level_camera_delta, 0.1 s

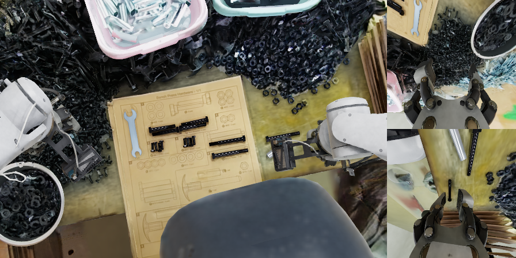R 280 1188 156, 0 100 0, -14 0 99, 27. L -281 1076 161, 0 100 0, -74 0 -67, 79. Camera 1242, 0 99 16, 100 0 0

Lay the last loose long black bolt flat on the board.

R515504499500500499501 L500500500500500500501
